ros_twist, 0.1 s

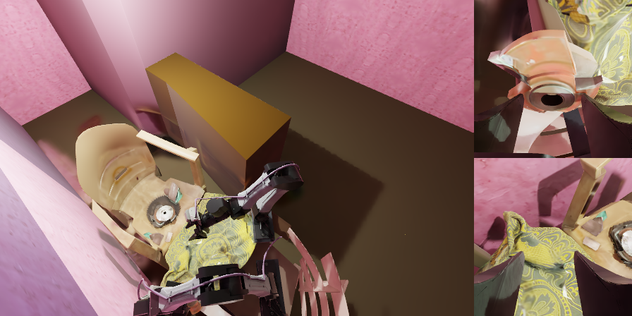R 325 -62 329, 91 29 -29, 31 -95 0, 52. L 328 171 228, -4 -20 -98, -20 -96 20, 63. Camera 136 265 1327, -3 -58 -82, -100 5 0

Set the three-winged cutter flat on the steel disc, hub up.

right_twist: {linear: {x: 0.000, y: 0.000, z: 0.000}, angular: {x: 0.00, y: 0.00, z: 0.00}}
right_gripper: {position: 0.051}
left_twist: {linear: {x: -0.005, y: -0.001, z: 0.005}, angular: {x: 0.00, y: 0.00, z: 0.00}}
left_gripper: {position: 0.062}
